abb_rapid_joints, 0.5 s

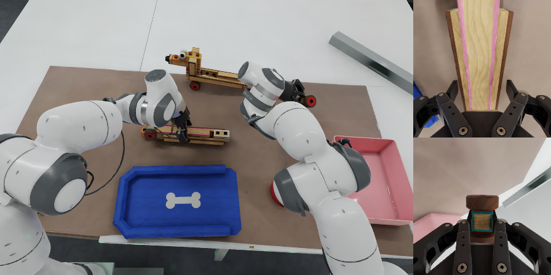R joints 34 48 -26 -73 -38 102 -33, 721 -389 108, 7 -83 -55, 86 -22 45, 32. L joints -18 22 -12 -109 -14 136 -106, 572 91 40, -1 -27 -96, 100 0 -1, 80. Camera 0 -1 975, 51 1 -86, 6 -100 2
T_ROB_R: MoveAbsJ [33.8,47.8,-25.7,-73.1,-37.8,102.0,-33.5], vmax, fine, tool0;
T_ROB_R: g_MoveTo 31.8;
T_ROB_L: MoveAbsJ [-18.2,21.8,-11.6,-109.5,-14.0,136.4,-106.2], vmax, fine, tool0;
T_ROB_L: g_MoveTo 79.8;

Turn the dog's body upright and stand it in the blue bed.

T_ROB_R: MoveAbsJ [37.1,42.8,-23.1,-72.4,-27.8,95.3,-21.2], vmax, fine, tool0;
T_ROB_R: g_MoveTo 0.4;
T_ROB_L: MoveAbsJ [-18.3,21.0,-11.4,-109.9,-14.0,136.1,-106.2], vmax, fine, tool0;
T_ROB_L: g_MoveTo 23.7;
